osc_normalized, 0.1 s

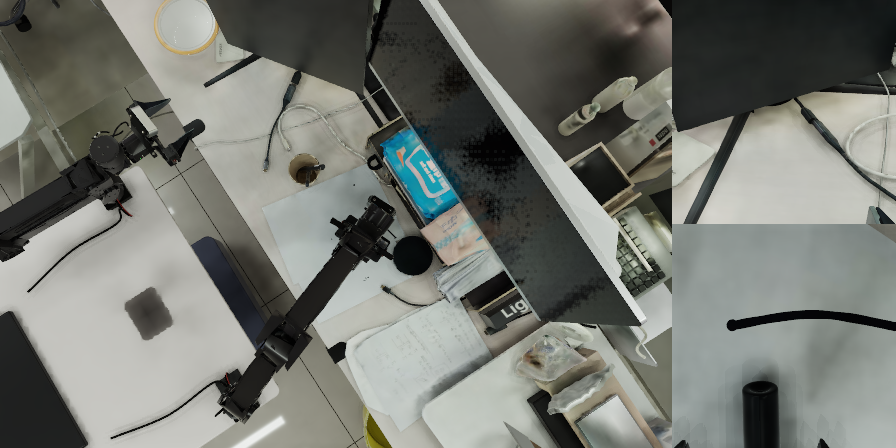R 462 -136 31, 17 8 -98, 39 -92 0, 47. L 246 324 152, 99 11 -12, 10 -99 -2, 88. Camera 340 -213 1463, 6 10 -99, 84 -55 -1

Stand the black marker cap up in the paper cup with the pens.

[0.003, 0.002, -0.018, 0.000, 0.000, 0.000, 0.10, 0.000, 0.000, 0.000, 0.000, 0.000, 0.000, -1.00]
